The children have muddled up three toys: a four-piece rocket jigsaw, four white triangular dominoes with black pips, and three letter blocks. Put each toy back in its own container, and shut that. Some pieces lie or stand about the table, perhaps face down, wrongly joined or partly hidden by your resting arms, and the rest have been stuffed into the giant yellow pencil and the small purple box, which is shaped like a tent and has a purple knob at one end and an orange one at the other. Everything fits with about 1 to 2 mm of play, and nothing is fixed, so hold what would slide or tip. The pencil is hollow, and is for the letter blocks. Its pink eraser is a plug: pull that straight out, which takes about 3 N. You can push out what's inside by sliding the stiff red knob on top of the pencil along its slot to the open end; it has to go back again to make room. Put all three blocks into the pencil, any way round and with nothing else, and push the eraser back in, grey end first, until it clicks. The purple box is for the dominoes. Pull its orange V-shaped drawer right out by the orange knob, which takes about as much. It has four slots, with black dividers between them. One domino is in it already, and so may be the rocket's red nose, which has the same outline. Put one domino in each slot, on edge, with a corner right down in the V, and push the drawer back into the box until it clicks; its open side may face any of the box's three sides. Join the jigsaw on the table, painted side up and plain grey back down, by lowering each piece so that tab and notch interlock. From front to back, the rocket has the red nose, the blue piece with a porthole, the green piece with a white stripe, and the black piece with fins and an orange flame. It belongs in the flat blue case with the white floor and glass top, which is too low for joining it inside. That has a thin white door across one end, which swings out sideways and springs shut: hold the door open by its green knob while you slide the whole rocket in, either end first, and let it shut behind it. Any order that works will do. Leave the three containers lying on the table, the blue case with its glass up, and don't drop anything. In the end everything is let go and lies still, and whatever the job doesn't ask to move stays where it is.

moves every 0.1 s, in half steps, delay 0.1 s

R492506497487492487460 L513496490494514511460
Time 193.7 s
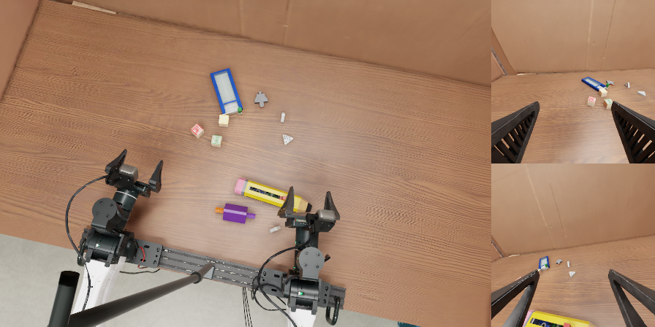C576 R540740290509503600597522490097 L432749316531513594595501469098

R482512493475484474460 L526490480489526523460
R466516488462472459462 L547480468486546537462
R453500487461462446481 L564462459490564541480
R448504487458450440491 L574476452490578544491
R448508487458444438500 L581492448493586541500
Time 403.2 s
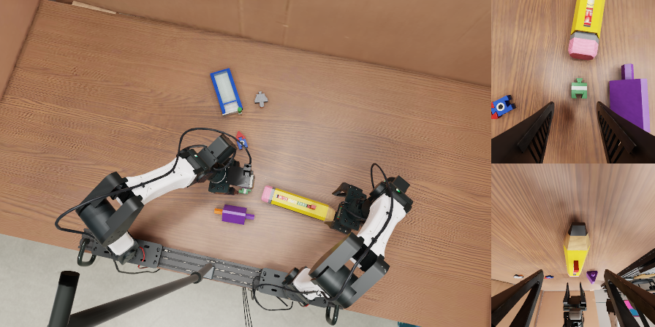C576 R562771285452587514470499405085 L491782304546588491483499401057

L499502487497506497500
L500502489
L500500492
L501498496
hold
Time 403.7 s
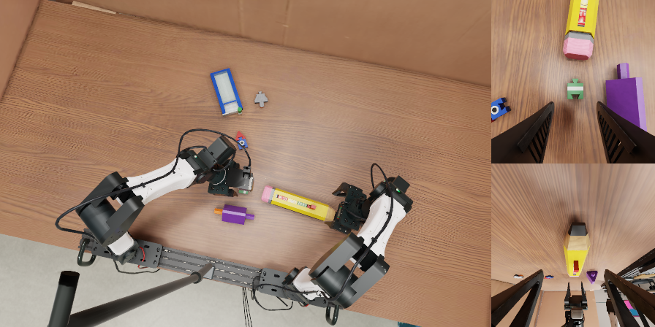C576 R562771285452587514470499405085 L491782302547588489481498402057

hold
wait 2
L510508499501498499496
L518520496
L520532494
L516544493497496506500
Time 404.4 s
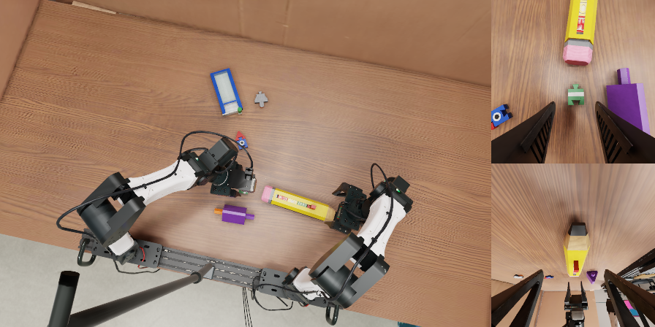C576 R562771285452587514470499405085 L494783302550586490479501402054

L511546494496494507500
L509542497496494507500
L501532501499492507500
L497520506499494507500
L494512506500494506500
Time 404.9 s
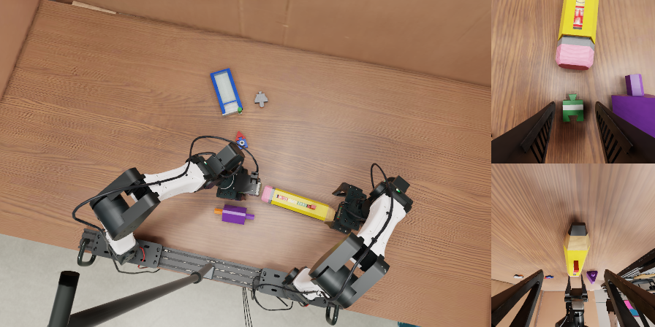C576 R562771285452587514470499405085 L497789300549586488478499402054

L496510507500494506500
L496510507500494506500
L496510507500494506500
L496508507501494504500
L497504506
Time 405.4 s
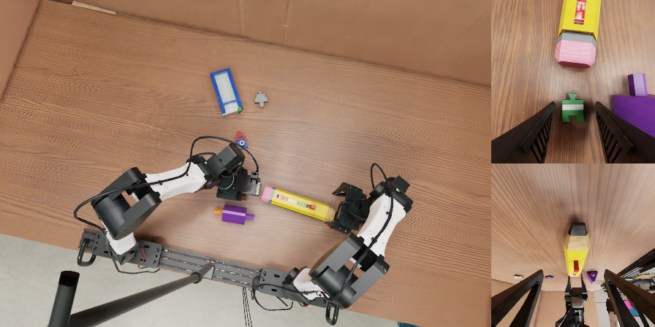C576 R562771285452587514470499405085 L496790300548587489480498402054

hold
hold
hold
hold
L501500499499502499468
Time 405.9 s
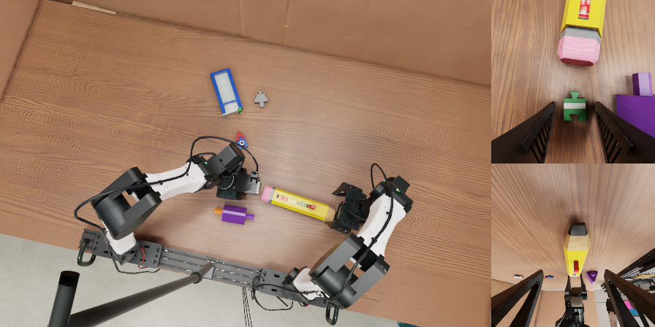C576 R562771285452587514470499405085 L496790301547588490481499402054

L501500499499502499468
L501500499499502499485
L501500499499502499494
L501498499499500499494
L501498499499502499494
L501478499499502499504
L501458499
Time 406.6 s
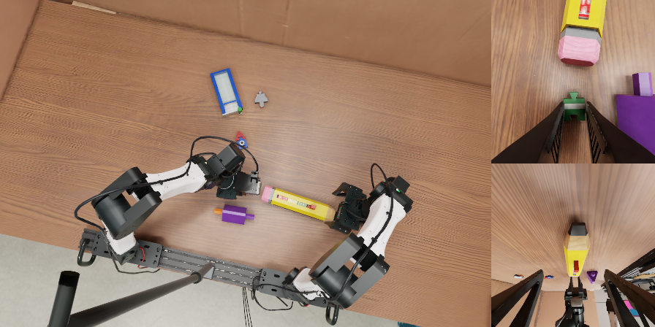C576 R562771285452587514470499405085 L496790301547588490481499402028

L503446511497482506500
L510436527499464507500
L518438550500438511500
L517448559498420516500
L511458565498408518500
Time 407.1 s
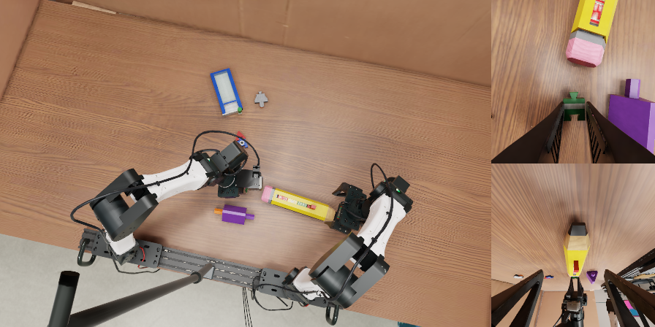C576 R562771285452587514470499405085 L496786301540591491498491400028

L507468567500400520500
L504476566501396518500
L500486565503394517500
L498486566507392513500
L497482568510392510500
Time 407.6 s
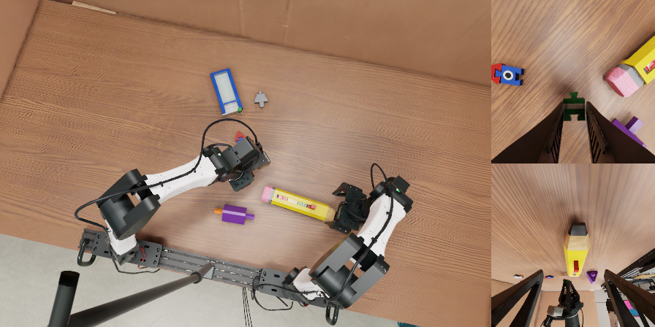C576 R562771285452587514470499405085 L499782310528596508553491416028

L497480568514390506500
L497480571520390503500
L495478569524392499500
L495478569530392496500
L494474568534394492500
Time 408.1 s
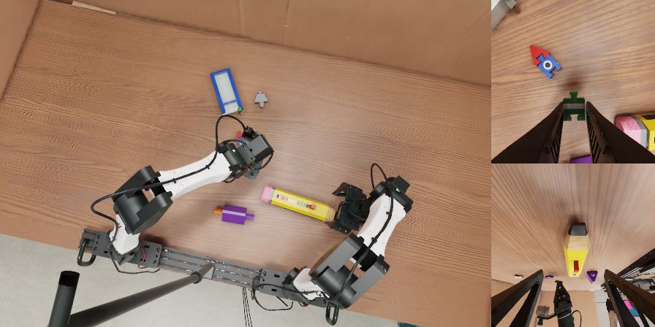C576 R562771285452587514470499405085 L501781319512596526593498463028

L495474569538394487500
L491480562537404489500
L490486558535414490500
L488502540527440496500
L491514523520462503500
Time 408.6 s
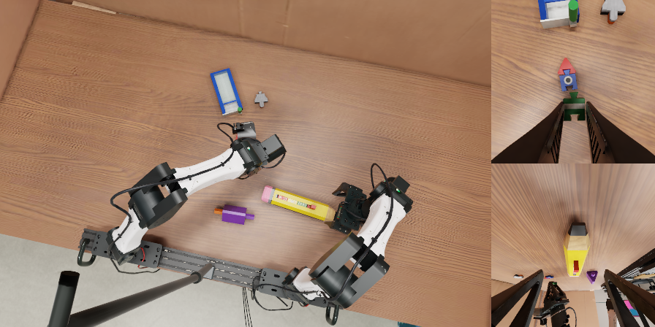C576 R562771285452587514470499405085 L502782329496590542598496518028

L491506514514480506500
L496494513513488504500
L497482514511492503500
L497480514511494503500
L500480514511496503500
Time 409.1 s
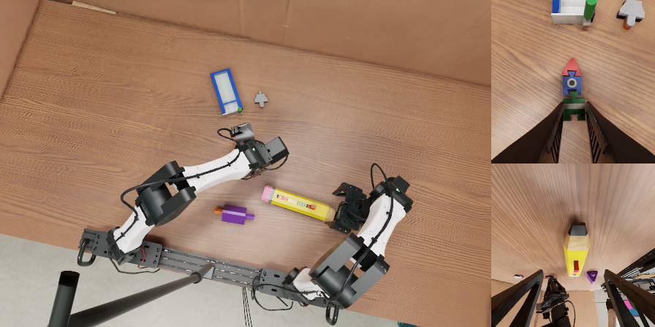C576 R562771285452587514470499405085 L502786330491589544596496529028

L497482514511496503500
L499486510508498503500
L499490507506498503500
L499494504
hold
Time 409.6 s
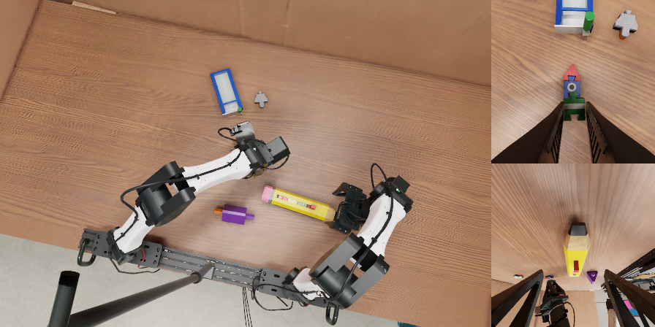C576 R562771285452587514470499405085 L502784332489587548595496530028

hold
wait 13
L500510497
L500516494501502501500
L497522491
L500524492504502504500
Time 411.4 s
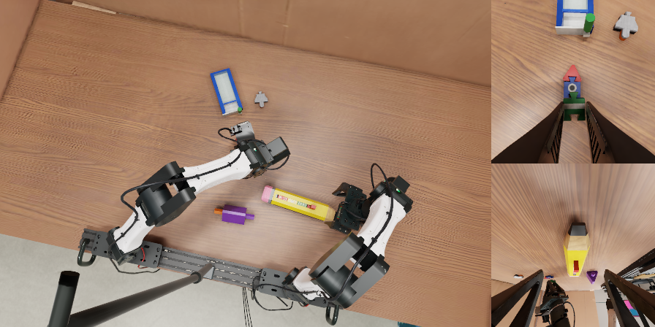C576 R562771285452587514470499405085 L501784332488587548595496530028

L501514496
L500506500
L499500504
L499498507
L500498506
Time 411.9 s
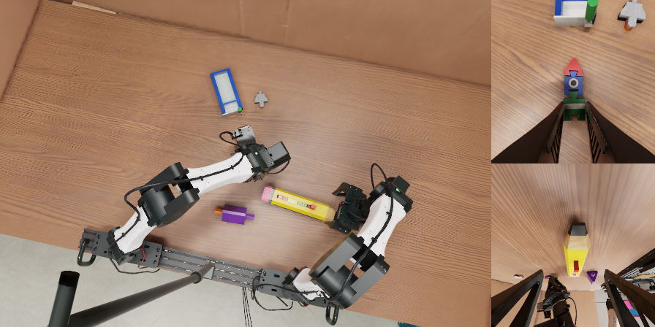C576 R562771285452587514470499405085 L501787330487587548596498529028

L500498506
L499498504
hold
hold
hold
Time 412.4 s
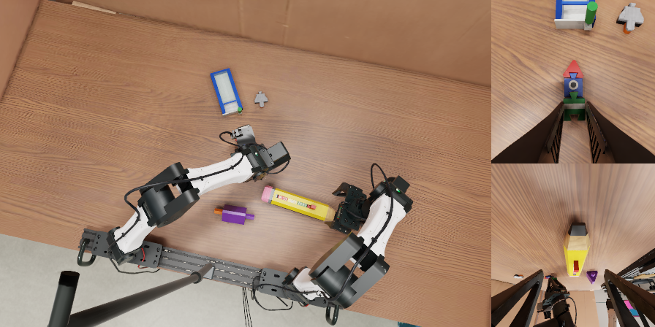C576 R562771285452587514470499405085 L501787331487586550596498529028

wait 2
L499500499
L500500497499500501500
L499506496497500503500
L497512497
L497516497496500504500
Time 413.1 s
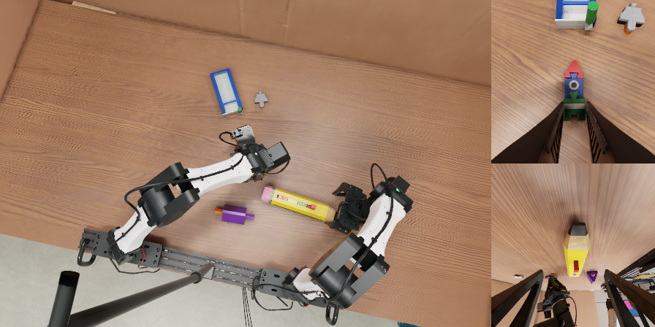C576 R562771285452587514470499405085 L501787331487586550595498530028

L494522494496500507500
L496516496496500504500
L501508499
hold
hold
